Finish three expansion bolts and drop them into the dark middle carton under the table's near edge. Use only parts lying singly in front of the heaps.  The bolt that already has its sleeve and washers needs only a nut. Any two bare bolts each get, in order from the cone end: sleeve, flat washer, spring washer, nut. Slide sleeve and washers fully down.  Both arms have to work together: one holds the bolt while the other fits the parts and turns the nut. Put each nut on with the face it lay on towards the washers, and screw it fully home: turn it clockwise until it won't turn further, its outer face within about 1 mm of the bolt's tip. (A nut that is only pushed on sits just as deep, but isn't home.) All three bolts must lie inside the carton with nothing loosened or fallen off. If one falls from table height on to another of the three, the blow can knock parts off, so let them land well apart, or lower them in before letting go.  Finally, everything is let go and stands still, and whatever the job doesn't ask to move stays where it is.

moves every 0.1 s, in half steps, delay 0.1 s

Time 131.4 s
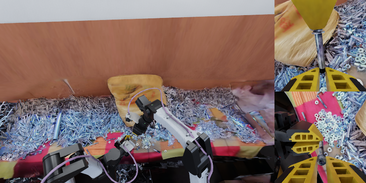C546 R496677339457590490532525591012 L492691340548516586575544450007

L500494500
L500494500
L500494500
L500494500
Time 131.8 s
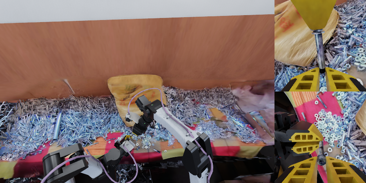C546 R496677339457590490533526591012 L491692340548516586575545450007

L502494501
L502492501
R503498499 L502492501
L502494501
R503498499478540495490 L502494501
R502498501457582493490 L502494501
R500496500439618489490 L502494501
R500496500429638489490 L502494501
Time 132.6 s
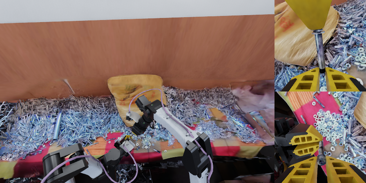C546 R496677340456589490549533581012 L491692340547517587575544451007

R500496500422650488490 L502494501
R502496501419656487490 L502494501
R503498499417660486490 L502494501
R503498497414662487490 L502494501
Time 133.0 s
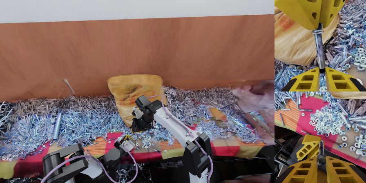C546 R497678341455589490586546522012 L491692340547517587575543451008

R502496496432624491490 L502494501
R502496496453586493490 L502494501
R502496496471552496490 L502494501
R501496498481532498490 L502494501
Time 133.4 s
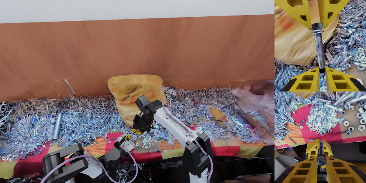C546 R498678342455589490585539465012 L491692340547517587575544451008

R501496498487522501490 L502494501
R499496497489516500490 L502494501
R501496498491512501490 L502494501
R501496498493510501490 L502494501
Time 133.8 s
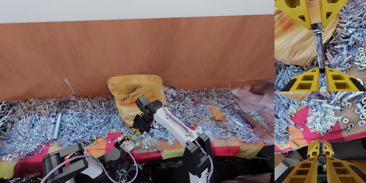C546 R498678342455589490582537457012 L491692340547517586575545451007

R499496497493508501490 L502494501
R499496497496506500490 L502494501
R499496497 L502494501
L502496501
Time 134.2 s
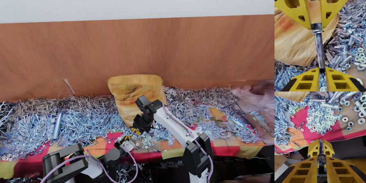C546 R498678342455589490581536453012 L491691340548516586575544450007

hold
hold
R499498497481534498490
R499498497463570495490
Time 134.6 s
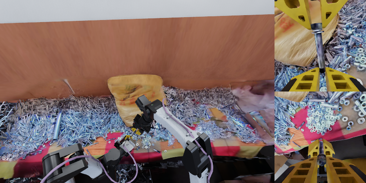C546 R498678342455589490580535451012 L491691340548516586575544450007

R498498499449600493490
R498498499440614492490
R497498501455586494490
R496498500473554497490
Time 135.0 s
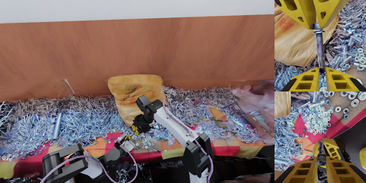C546 R500679341454588490552518417012 L492691339548516586575544450008

R496500500487528499490
R496502500494512499490
R496502500
R496502500
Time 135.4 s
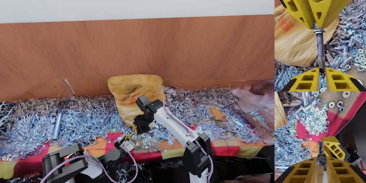C546 R500678341454588491536509407012 L492691340548516586575544451007

R496502500
R496502500
R496502500
hold
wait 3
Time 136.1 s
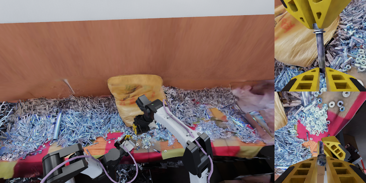C546 R500678341454588491535509407012 L491691340547515587575544451007

R498502499502496501514
R498502499502496501512
R498502499502496501510
R500494500 L487546490490502518493
R501486503505498504500 L480578487484502528493
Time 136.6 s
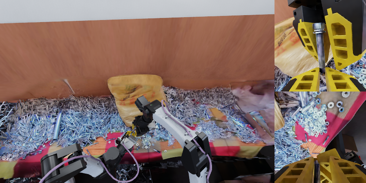C546 R499680341455589489536507407023 L494681341548503588581538455007

R501486503505498504500 L481578488484502528493
R501484503505498504500 L487570490485502526493
R502484505506498502500 L493558495486502522493
R508474506506500502500 L494548498488502519493
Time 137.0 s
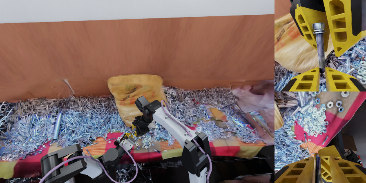C546 R499681341455588488536507407023 L492685340548508588579540454007

R513464506 L496540498491502516493
R520464504510492502500 L499528497493502510493
R525462502519484502500 L501516498496502505493
R539464499528474501500 L500510489497502503493
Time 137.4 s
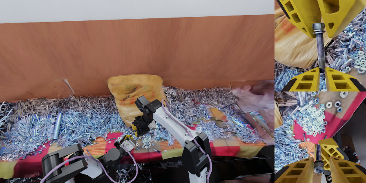C546 R500679340455588488539507408023 L492690340548515586575544451007

R549468497533466499500 L501508478495502502493
R556476496537460494500 L501518457489504506493
R558482501540456493500 L503524438485506509493
R552492501538458492500 L501522426483504508493
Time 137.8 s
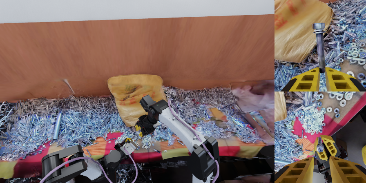C546 R506675338455589492553519418023 L492695335551522583571545445007

R547498503534462493500 L497524425481502509493
R539500506534466493500 L491530429480500511493
R533506510535468495500 L488534432479498513493
R528512510535470495500 L484540430478498515493
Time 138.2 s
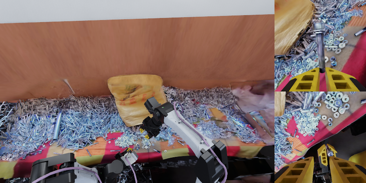C546 R512675336459591494569526432023 L495700321555533576563543435007

R527514509536470498500 L485542428478498515493
R519506517529478499500 L485526454485494511493
R518506519530478500500 L487526455485494509493
R517508520533476499500 L491524450483494508493
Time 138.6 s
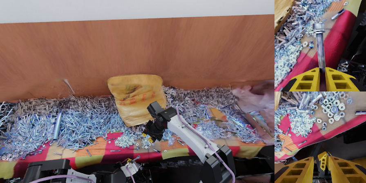C546 R515679333460592497578532446023 L494707309555547569556541428007

R522516514534474497500 L499524436482498507493
R525518513538470499500 L503530436479500508493
R526518515540468498500 L502540444477500512493
R523514518538472499500 L498538460480498511493
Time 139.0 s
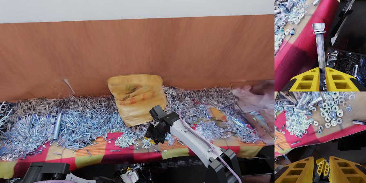C546 R518683331461592500585536461023 L493714298554558561550537421007

R521512522539468499500 L497556466477502514493
R522516520541466500500 L500566470474506515493
R520512519538472499500 L506556476478506510493
R518512519538470499500 L510558482476508509493
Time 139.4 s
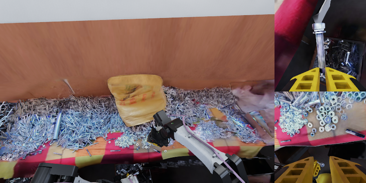C546 R522688329461592505590539479023 L491725292548571552544533416007

R517512522541468500500 L517558490474508504493
R517512520538472499500 L521552496477506503493
R520514519538470499500 L521558496477510503493
R519512521539468499500 L527560494477514503493
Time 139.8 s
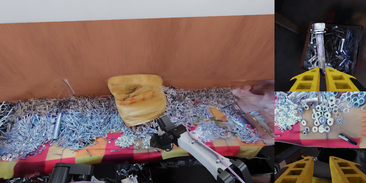C546 R525692327461591509592540498023 L488737290541581541539525411007

R517510520537472501500 L528552497480512502493
R518512519538470499500 L524558495479514504493
R516512520541466500500 L526560496477516503493
R514510519537470501500 L522554499481514503493
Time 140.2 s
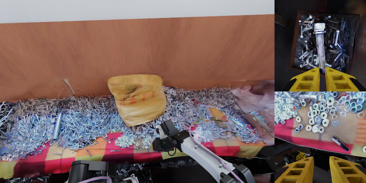C546 R528696326460591514591538516023 L488748289537588529534516407007

R514510517539468501500 L519562497481514505493
R513510516540464502500 L517566496481514503493
R510506517535470504500 L518556499486512503493
R506506518536466502500 L513562499488512502493
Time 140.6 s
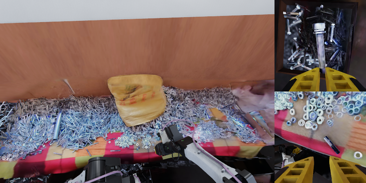C546 R532701324459589518588533534023 L489760289533593517529507405007

R499506522540462504500 L513566499488512502493
R498502521535468504500 L515556500492508499493
R493504521538466503500 L510560502494506499493
R489500526540464504500 L512558503497506497493
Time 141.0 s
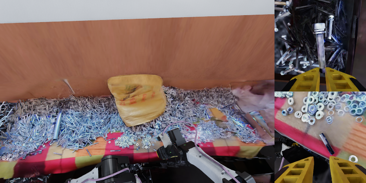C546 R534705322456587521581528552023 L488771288530595510526502403007

R489498526535470504500 L515550504500504496493
R491498527535470504500 L510546507
R489496526533470503500 L512538507
R491500522532472503500 L510540507
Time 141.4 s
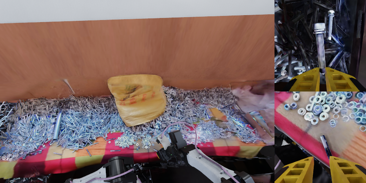C546 R534707322453585525572521566023 L489779288530595508525500403007

R491500520524478504500 L507530505
R491502520524478504500 L507524505
R492504518524478504500 L508520506
R493506517523478503500 L504522506
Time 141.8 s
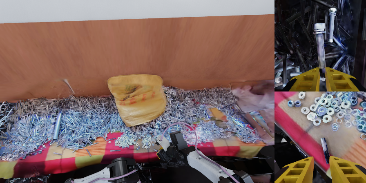C546 R533708323450582527563513576023 L490785288532595508525500403007

R493504517523480503500 L502522505
R492502518520482504500 L500516504
R493502517520480504500 L502516505
R493506517523478503500 L502516505
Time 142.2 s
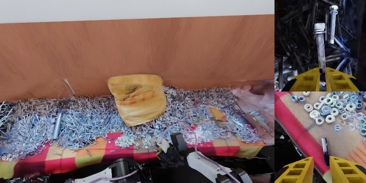C546 R533710323448581528555507583023 L490788288532594508525500403007

R494504515520482504500 L502514505
R493500512515488504500 L500510504
R494494515511494505500 L500506504
R494492515508496506500 L500504504
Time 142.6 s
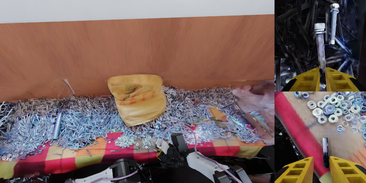C546 R533712323446579528549502587023 L490789288532594509525500403007

R494494513507498505500 L500504504
R494494513507500505500 L498504504
R495494511 L498502504
R497496507
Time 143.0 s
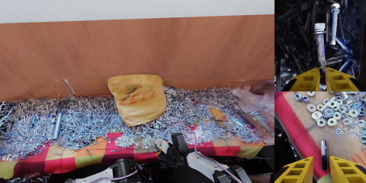C546 R533711324445578530548500588023 L490790289532594509524501403007

hold
hold
hold
hold
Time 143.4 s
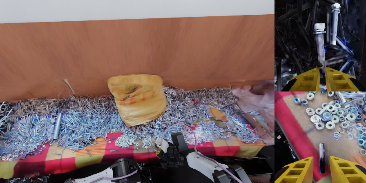C546 R532710325444577531547499588023 L490790289532594509524501403007

L500500500500500500514
L500500500500500500514
L500500500500500500512
hold
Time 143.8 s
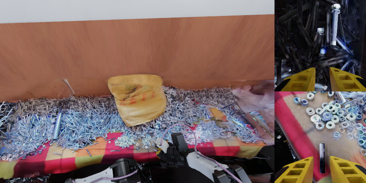C546 R532711325444577531547499588023 L491790289533594509524501403020

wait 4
L500488500
L498474499
L498442499
L504408500
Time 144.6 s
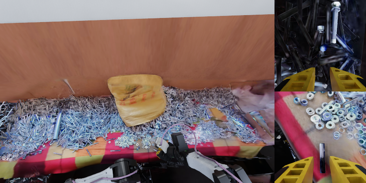C546 R532711324444577531548500588023 L489789289531595509524501403020

L518378503
L522366505
L508366501
L494372498
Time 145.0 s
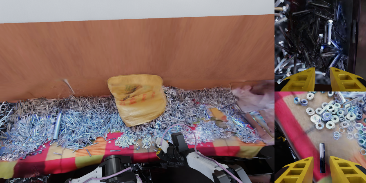C546 R532711324444577531548500588023 L492770289535593509524501403020

L485376496499500508500
L478380495497500512500
L468380497496502514500
L455384498497502518500
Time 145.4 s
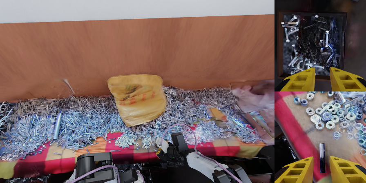C546 R532711324444577531548500588023 L494748290537592510524501403020

L434388502494506524500
L422390504493508525500
L418386508493510527500
L416384508493514527500
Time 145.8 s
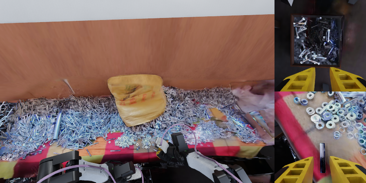C546 R532711324444577531548500588023 L489729293534594510523502403020

L412394519492516529500
L407408530492516529500
L409436539492516529500
L418454543492518525500
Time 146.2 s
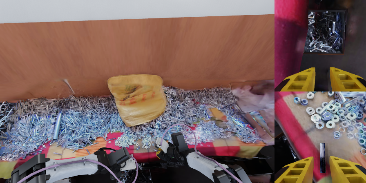C546 R532711324444577530548500588023 L479712301526596509521503402020

L431464544491520520500
L456474527493518512500
L463478530493518510500
L462480538493518510500
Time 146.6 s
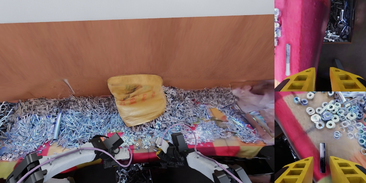C546 R532711324444577530548500588023 L470707310518598507517504402020

L459476556493514510500
L470478544495514507500
L475488533495516507500
L475498524494516508500
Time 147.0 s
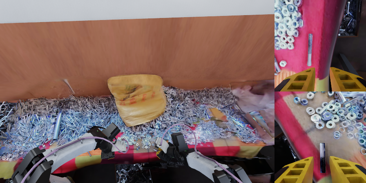C546 R532711324444577530548500588023 L464705320513599505514503401020

L475502528494514508500
L483498519498510506500
L492502509498510506500
L495508502499508506500
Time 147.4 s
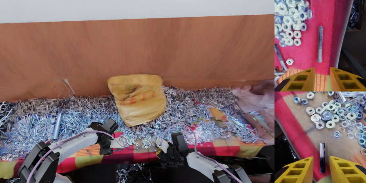C546 R532711324444577530548500588023 L461707324510599502509501400020

L495512502499506506500
L497512503500506504500
L497512503500506504500
L496514500500504504500
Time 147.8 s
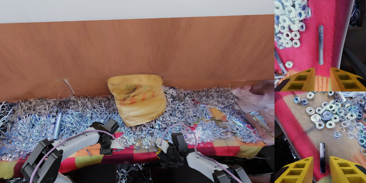C546 R532711324444577530548500588023 L461709325508600501506501400020

L494516498499504506500
L495514496499502506500
L494510493
L495506491
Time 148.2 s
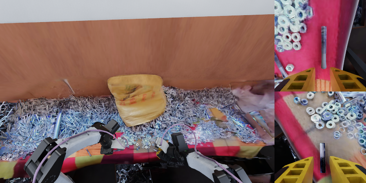C546 R532711324444577530548500588023 L461712326507600501505501400020

L495502491
L495502491
L496502489
L495502491
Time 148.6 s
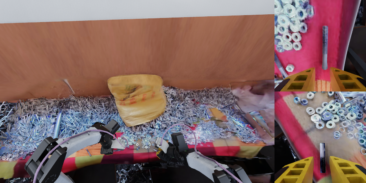C546 R532711324444577530548500588023 L460712326506600502505501400020

L497500492
L498498495
L499498493
L498498495
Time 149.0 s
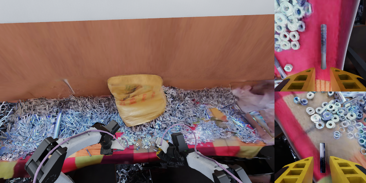C546 R532711324444577531548500588023 L460712325505600501505501400020

L499498497
hold
hold
hold
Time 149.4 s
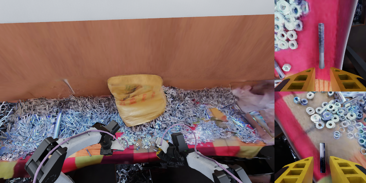C546 R532711324444577531548500588023 L460712325505600501504500400020

hold
R502504501500500500495 L502502501
R503510503500500500495 L502508501
R501512503 L502510501
R501512503 L503510503
R500506504 L506508507
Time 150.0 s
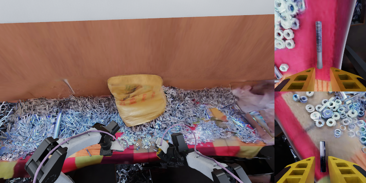C546 R533712324444578530548501588019 L459713324504600500504500400020

R499504508 L506508507
R499502508 L504510506
R499504506 L505510504
R499502506 L504510506
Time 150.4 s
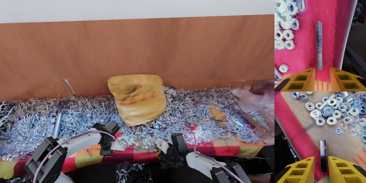C546 R533713324444578529548501588019 L459713324504600500504500400020

R499504506 L506508507
R499502506 L506508507
R499502506 L505508504
R499500506 L505508504
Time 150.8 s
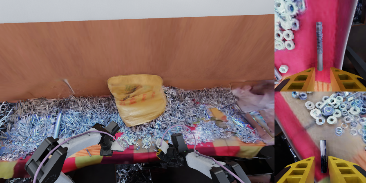C546 R533713324444578529548501588019 L459714324505600501504500400020

R499500506 L505506504
R500500504 L503504503
hold
hold
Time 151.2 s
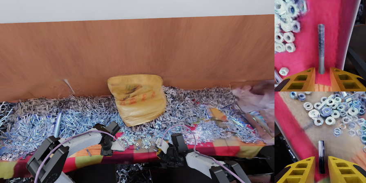C546 R533713325444577531548500587019 L460715325505600501505501400020

hold
hold
hold
R498500499497498501481 L500500500500500500479
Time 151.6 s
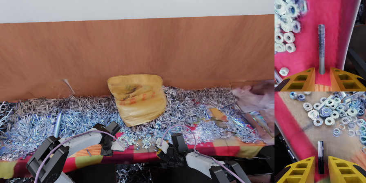C546 R533713325444577531548500588019 L460715325505600501505501400020

R498500499497498501481 L500500500500500500479
R500500500498500499492 L500500500500500500493
R500500500498500499492 L500500500500500500493
R500502500498500499492 L500500500500500500493
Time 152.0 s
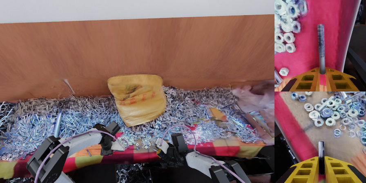C546 R533713325443576530548500588008 L460715325505600501505501400007

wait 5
R501500498 L500496500
R501498498 L500490500
R501492498 L502474501505500498493
R501488498 L504460502509500495493
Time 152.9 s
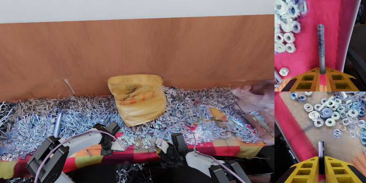C546 R532713325443577530547501588008 L460715325505600501505501400007

R501472498499500497492 L510446507523500488493
R501458498499500497492 L515436511535498480493
R499434502496498494492 L519438512544498478493
R499418506495498491492 L522446516548496475493
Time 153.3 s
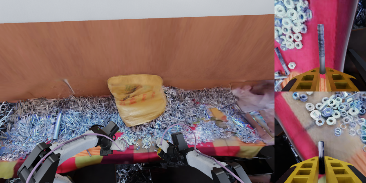C546 R533711324445579527548503588008 L461709325510599511505510401007

R499406502490496487492 L527452523550496476493
R502406490486494483492 L530452530550494474493
R502436479484494487492 L528458532540494478493
R499440478481494483492 L536460537543494477493
